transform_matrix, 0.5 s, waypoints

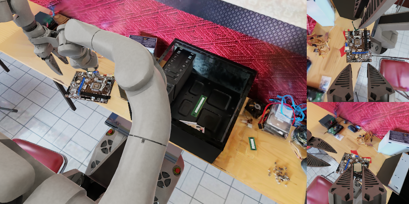R 471 291 178, 33 29 -90, 61 -79 -4, 34. L 427 438 134, 7 -16 -98, -94 -34 -1, 61. Camera 51 -282 957, 45 26 -86, 50 -86 0
right matrix: 0.720 0.612 0.327 0.471 0.538 -0.790 0.294 0.291 0.438 -0.036 -0.898 0.178; gripper: 0.034
left matrix: 0.334 -0.940 0.066 0.427 -0.926 -0.340 -0.165 0.438 0.178 -0.006 -0.984 0.134; gripper: 0.061

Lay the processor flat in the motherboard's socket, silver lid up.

right matrix: 0.790 0.454 0.412 0.471 0.394 -0.891 0.227 0.310 0.470 -0.017 -0.883 0.112; gripper: 0.028
left matrix: 0.334 -0.940 0.066 0.427 -0.925 -0.341 -0.167 0.438 0.179 -0.006 -0.984 0.134
